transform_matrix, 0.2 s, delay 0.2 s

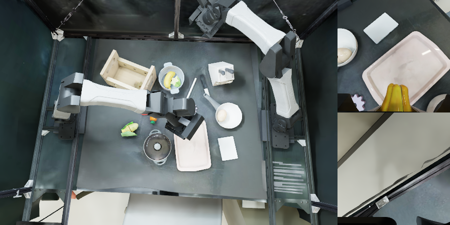R 400 -91 128, 43 12 -89, -53 -77 -36, 72. L -32 -34 103, -28 -51 -81, -84 54 -5, 44. Camera -185 8 983, 23 1 -97, 4 -100 0
right matrix: 0.728 -0.530 0.434 0.400 -0.629 -0.768 0.118 -0.091 0.271 -0.359 -0.893 0.128; gripper: 0.072
left matrix: -0.462 -0.841 -0.282 -0.032 -0.672 0.539 -0.508 -0.034 0.579 -0.045 -0.814 0.103; gripper: 0.044

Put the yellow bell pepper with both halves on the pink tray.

right matrix: 0.729 -0.530 0.433 0.400 -0.629 -0.768 0.120 -0.091 0.269 -0.360 -0.893 0.128
left matrix: -0.441 -0.864 -0.242 -0.047 -0.740 0.503 -0.447 -0.068 0.508 -0.018 -0.861 0.063; gripper: 0.039
